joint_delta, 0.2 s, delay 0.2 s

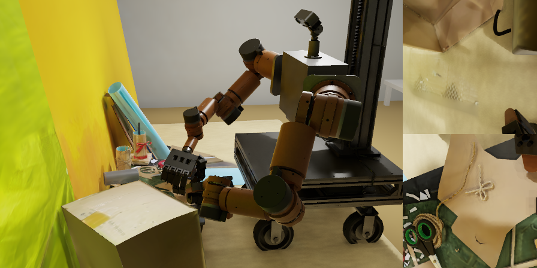R joints 147 -97 34 35 139 -9 71, 458 18 14, -6 -9 -99, -84 -53 10, 21, tips -96 -80 143, -85 -99 144, -61 -115 141, -38 -90 41, -19 -109 35. L joints -100 -51 -67 91 -99 -43 -111, 345 236 28, -29 34 -90, 67 -59 -44, 151, tips -95 47 167, -183 207 114, -158 228 107, -37 91 42, -19 109 34. Camera 561 1713 911, -10 -93 -34, -99 10 0

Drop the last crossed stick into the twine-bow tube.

R501498498500501503501499m499499500r500500500l500500500 L500500500500500500500499t500500500i500500499m500500500r500500500l500500501
